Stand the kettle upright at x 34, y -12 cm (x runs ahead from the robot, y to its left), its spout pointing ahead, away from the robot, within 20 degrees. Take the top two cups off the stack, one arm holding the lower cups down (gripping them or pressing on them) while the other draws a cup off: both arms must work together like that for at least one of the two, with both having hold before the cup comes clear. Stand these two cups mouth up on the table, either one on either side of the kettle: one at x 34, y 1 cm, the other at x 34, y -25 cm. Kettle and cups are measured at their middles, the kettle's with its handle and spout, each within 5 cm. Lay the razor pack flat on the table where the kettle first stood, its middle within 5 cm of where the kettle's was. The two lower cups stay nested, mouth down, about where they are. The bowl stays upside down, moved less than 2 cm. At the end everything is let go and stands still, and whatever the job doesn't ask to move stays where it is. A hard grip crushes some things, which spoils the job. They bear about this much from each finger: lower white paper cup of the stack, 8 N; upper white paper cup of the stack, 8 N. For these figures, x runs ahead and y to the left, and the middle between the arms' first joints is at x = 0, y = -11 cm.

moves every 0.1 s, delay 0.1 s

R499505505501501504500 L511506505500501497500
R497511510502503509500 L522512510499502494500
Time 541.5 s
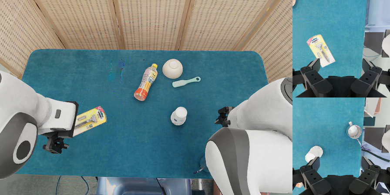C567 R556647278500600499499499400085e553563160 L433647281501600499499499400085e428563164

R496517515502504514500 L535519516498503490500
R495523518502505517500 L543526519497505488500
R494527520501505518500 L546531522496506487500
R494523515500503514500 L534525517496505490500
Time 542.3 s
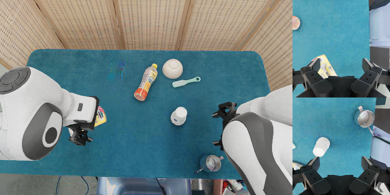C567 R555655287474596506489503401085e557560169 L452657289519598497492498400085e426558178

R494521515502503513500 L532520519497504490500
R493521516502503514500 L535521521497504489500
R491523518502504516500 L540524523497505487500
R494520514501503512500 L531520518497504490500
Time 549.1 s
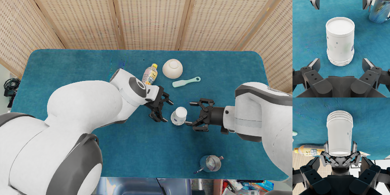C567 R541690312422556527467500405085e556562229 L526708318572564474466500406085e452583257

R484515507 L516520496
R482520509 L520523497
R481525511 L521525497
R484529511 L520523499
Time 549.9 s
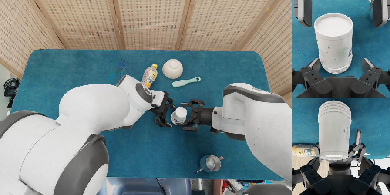C567 R531695313420554527468499405085e553563233 L532714314572565473467498406085e454585258

R496519514 L512511507
R495520514 L513512506
R494521514 L514512506
R494522514 L514513506
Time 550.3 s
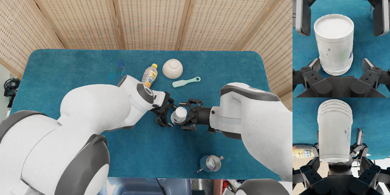C567 R530696314420554527468499405085e552564235 L532714313572565474467498406085e455585259

R496521513 L513512506
R498519512 L511511507
R500517511 L510511507
R501516511 L509510507
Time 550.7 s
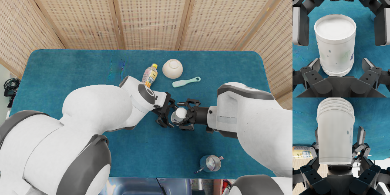C567 R528697314420555527468499405085e551565236 L533714313572565474467499406085e456586259

R501515511 L509510507
R501515511 L508510506
R500514509 L506508505
R500512506 L503505503
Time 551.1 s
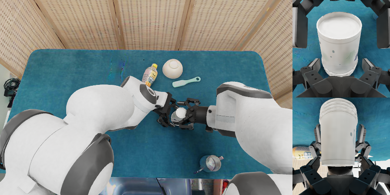C567 R529699316421555527467500406085e550566238 L536717314572565474466500406085e456588260

R501508503 L501501502
R501503501 L499498501
R502498500 L498496500
R502498499 L498496499
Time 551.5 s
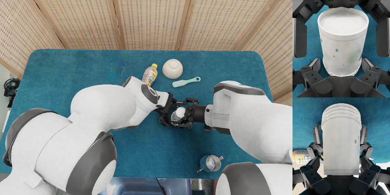C567 R528702317422556527467500405085e549568240 L536718315572564474466500406085e457589261

R502498499 L497496498
R502498499 L497497498
R501498499 L497497498
R501498499 L497497498
R500498499 L498497498
R500498498 L498497498
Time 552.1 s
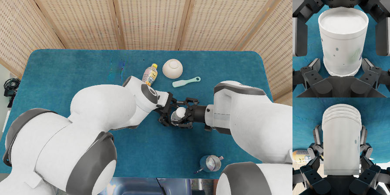C567 R529702317422556527467500406085e549568240 L536718315572564474466500406085e457589261

R500498498 L498497497
R500498498 L498498497
R499498498 L498499497
R499498498 L499500498
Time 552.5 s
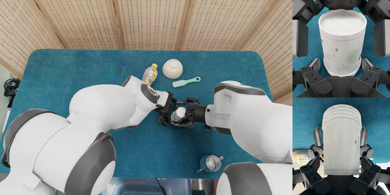C567 R529702318422556527467500406085e549568240 L536717315572565474466500406085e457589260

R499498498
R499498498
R499498498
R499498498
R500498498500500501466 L500500500500500500487
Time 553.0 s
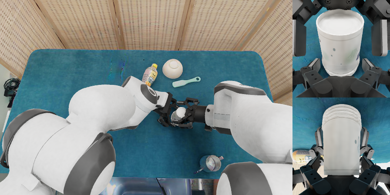C567 R529702317422556527467500406085e549567240 L536717315572565474466500406085e457588260

R500498499500501501466 L500500500500500500487
R500498499500501501466 L500500501500500500488
R499498499500500500480
R499498500500500500494
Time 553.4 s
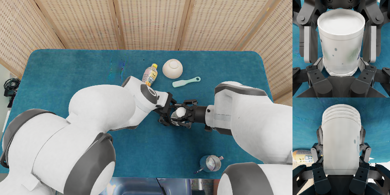C567 R529701317422556527467499406051e550567240 L536717315572565474466500406072e457588260

R500499502
R500499502
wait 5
R500498502
R500496502
R500494502
R500492501
R500489501
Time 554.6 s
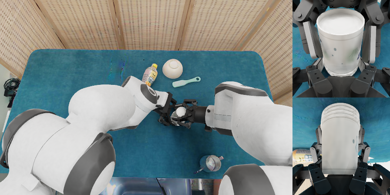C567 R529701317422556528467500406050e550567239 L536717315572565475466500406072e457588260

R500486500 L500502499
R500480499 L500502498
R499475498 L500503497
R499464497 L499504497
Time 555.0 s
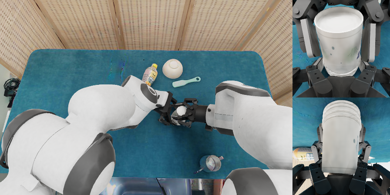C567 R529699318422556529466501406050e551565237 L536716315572564475466501406072e457588260

R498456497 L499504498
R499462495 L499504499
R500467493 L500503500
R501475490 L500502500
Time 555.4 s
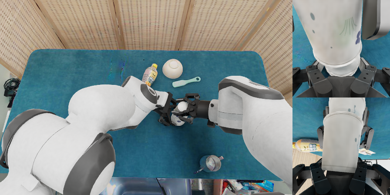C567 R529687320422555530466503406050e553562229 L536717314572564474466500406072e457588260

R501481488496499499500
R501485488496499499500 L501499502
R501488489496499499500 L501498503
R501490489496499499500 L501498503
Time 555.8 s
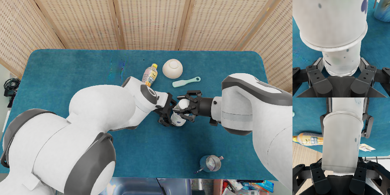C567 R529680320422555530465503406050e555559223 L536717314572564474466499406072e457588260

R501492490496499499500 L501498503
R501493490496499499500 L501498503
R501493490496499499500 L501498503
R501495490496498499500 L501498502
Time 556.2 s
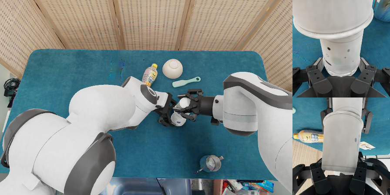C567 R529677320422555531465503406050e556558220 L536717314572565474466500406072e457588260

R501497490496498499500
R501500490496499499500
R501502490496499499500
R501503490496499499500
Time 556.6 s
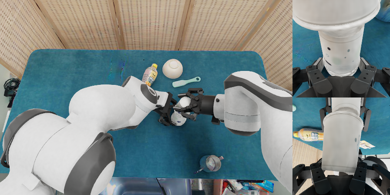C567 R529676320422555530466503406050e556558219 L536717315572565474466500406072e457588260

R501503490496499499500
R501502492497499500500
R500501495
R499500497
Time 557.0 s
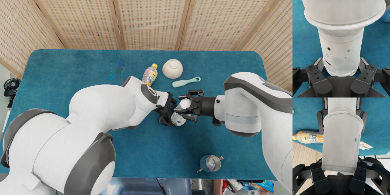C567 R529677317422556528466500406050e556558218 L536717315572565474466500406072e457588260

R498500499
hold
hold
hold
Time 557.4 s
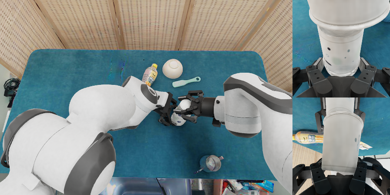C567 R529677317422556528467500406050e556558218 L536717315572565474466500406072e457588260

hold
hold
L499500500499499500513
R500500502 L500500500499499500513
R500500502484511506500 L490492503499499500512
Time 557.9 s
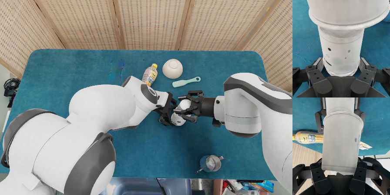C567 R529677317422556528467500406050e556558218 L536717315572565474466500406084e457588260

R500500502468523511500 L480485506
R501500502460529514500 L469476510
R501500502459529514500 L461469510
R501500502463526512500 L459466507
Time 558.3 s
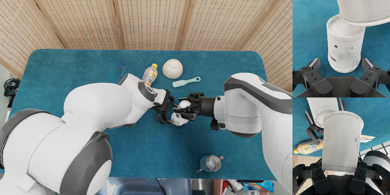C567 R529677317422556528447464423050e556558218 L530713319572565476467501406085e454586260

R501500502463526512500 L459464504
R501500502463527512500 L462463501
R501500502465525512500 L466465498
R501500503465526512500 L470462496500500495500
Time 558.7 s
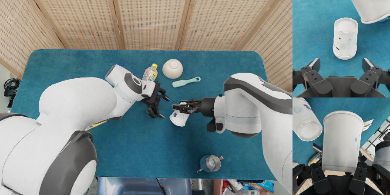C567 R529677317422556527438433459050e556558218 L519704323572565476467501405085e448580257

R501500503463526512500 L472459495501499491500
R501500503465525512500 L474460493502498489500
R501500503465525512500 L476457492504497486500
R501500503465526512500 L479453492505496483500
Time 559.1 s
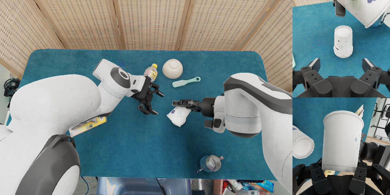C567 R529677317422556527443418504050e556558218 L511693324576561478469504405085e442575252

R501500503466525512500 L482452491506496482500
R501500503462527513500 L485450490506495481500
R501500503462528513500 L487452491507495481500
R501500503466525512500 L491458491506495482500
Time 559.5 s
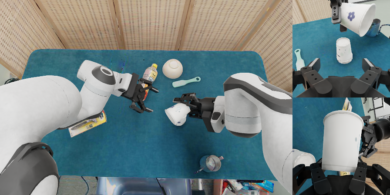C567 R529677317422556527461422549050e556558218 L506680323586549483474512404085e437570247

R501500503462528513500 L499468492506496484500
R501500503456532515500 L507476493505496485500
R501500503460529514500 L514487494504497489500
R501500503469523511500 L516495496503498492500
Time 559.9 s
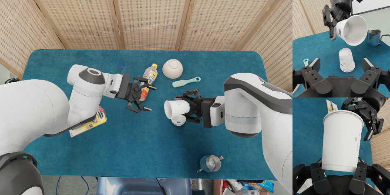C567 R529677317422556527492447585050e556558218 L506673322591539488479518404085e435567243

R501500503478516507500 L516500497503498494500
R501500503483512506500 L514501499503498495500
R500500503486510505500 L513504501503498496500
R500500503488509504500 L512506502503498497500
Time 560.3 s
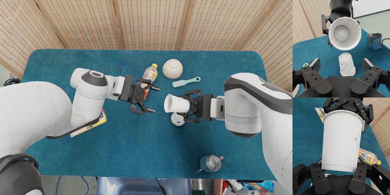C567 R529677317422556527509466594050e556558218 L509673320592537487479519404085e436567243

R500500503488509504500 L512507503503498497500
R500500503489508504500 L512508504502498497500
R501500503493506502500 L510508504502498497500
R501500503496503501500 L508507505502498497500
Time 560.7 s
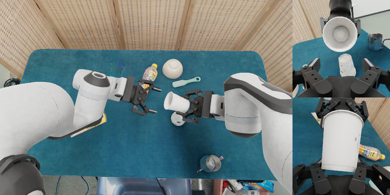C567 R529677317422556527517478596050e556558218 L511673319592536487480519404085e436567243

R501500503 L507505505503498497500
R501500503 L506504506503498498500
R501500503 L506504506503498498500
R501500503 L506503506503498498500
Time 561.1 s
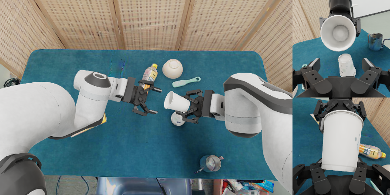C567 R529677317422556527518479596050e557558218 L511674320592536488480519404085e436567243

R501500503 L506503504502499498500
R500500502 L504503503
L501502503
L499501503
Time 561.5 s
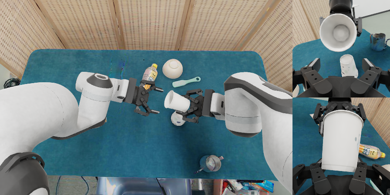C567 R529676317422556528519479596050e557558218 L513675320593535489481521404085e437568244

L498499504
L499498503
R501502500 L500498501
hold
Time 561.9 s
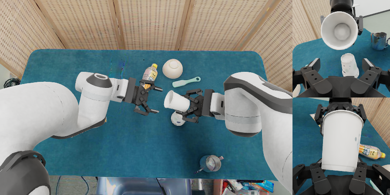C567 R529676317422556527519479596050e557558218 L512675321593535490482522404085e437568244

hold
hold
hold
hold
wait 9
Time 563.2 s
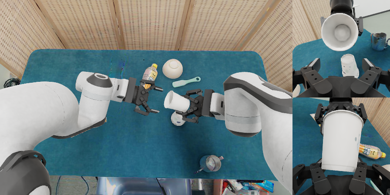C567 R529677317422556527519479596050e556558218 L513675321593535490481522404085e437568244

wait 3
L505498499
L509495498
L517491496
L524488495
L528484495
L528482496
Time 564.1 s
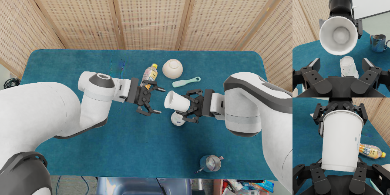C567 R529677317422556527519479596050e556558218 L517673319593534487480521404085e438568244

L524481496
L520480496501497502500
L518480496501497502500
L517480495501496502500
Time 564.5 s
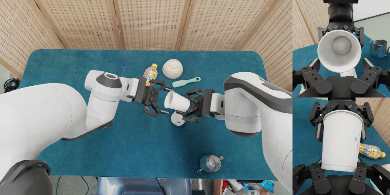C567 R529677317422556527519479596050e556558218 L524669318593533487479520404085e440567242

L512485496501496501500
L507490497501497502500
L502494497501497502500
L500497498501497502500
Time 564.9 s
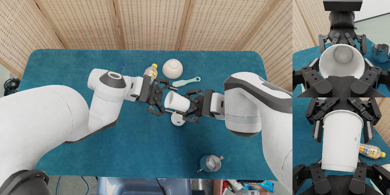C567 R529677317422556527519479596050e556558218 L527666317593533487479521404085e440566240

L500497498501497502500
L500497498501497502500
L500496497501497501500
L500496496
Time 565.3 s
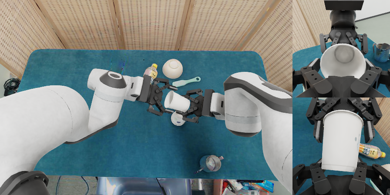C567 R529677317422556527519479596050e556558218 L527666318593534489481521404085e440565239

L500497496
L500499497
hold
hold
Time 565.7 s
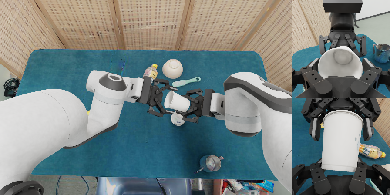C567 R529677317422556527519479596050e556558218 L526665316593535490482521404085e440564237

L501502502
L501502502
L501502502
L501502502
L501502502
L501502502
L501502502
L501502502
L501502502
L501501502
L501501502
L501500503
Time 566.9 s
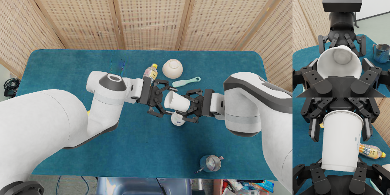C567 R529677317422556527519479596050e556558218 L526665316593535490482521404085e440564238

L501499502
L500499502
hold
hold
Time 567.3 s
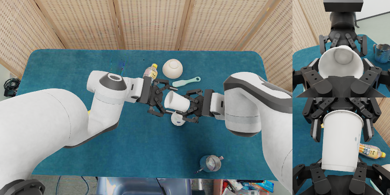C567 R529677317422556527519479596050e556558218 L527665317593534490482521404085e440565238

hold
hold
L499500499500501500485
L500500499500501500485
L500500499500501500485
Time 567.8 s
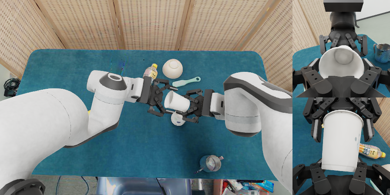C567 R529677317422556527518479596050e556558218 L527665317593534490482522404071e440565238

hold
hold
hold
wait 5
R500500500500500500535
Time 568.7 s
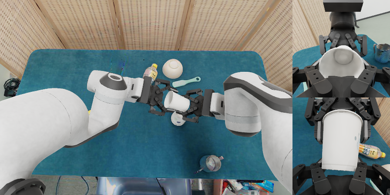C567 R529677317422556527518479596050e556558218 L527665317593534490482522404069e440565238

R500500500500500500535
R500500500500500500534
R500500500500500500523
R500500500500500500512
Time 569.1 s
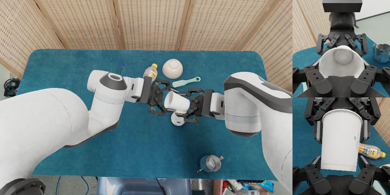C567 R529677317422556527518479596084e556558219 L527665316593534489481522404069e440565238

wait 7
L491497501
L483494502
R512498496 L471491500
R525495492 L463488498
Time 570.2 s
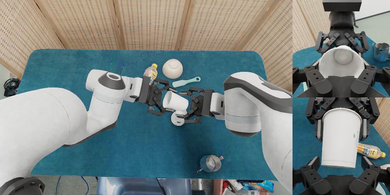C567 R529677317422556527518479596085e557558218 L524665317593534489481522404069e439565238

R538493487 L462490493500499506500
R545489483 L465492487501498511500
R547485481501500503500 L469494480501498515500
R531484484518488498500 L469498473501498520500
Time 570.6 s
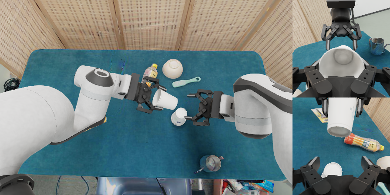C567 R542678314424559527518480596085e559558218 L513665318591540488478521405069e437563235

R515484489534476492500 L465502468502497524500
R501485492546467488500 L461505466503497527500
R494487493550462485500 L460507464504497528500
R493488493552461484500 L461507463504497528500
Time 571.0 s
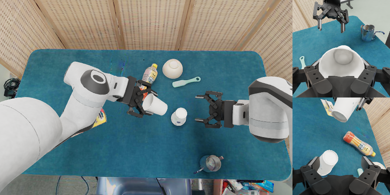C567 R547677313423558528488444582085e560558217 L502668312578562489473517405069e435559225

R494488493553460484500 L462508463504497527500
R494488493553460484500 L462509463504497527500
R494488493553460484500 L461509464505497527500
R494488493554460484500 L461510465505497527500
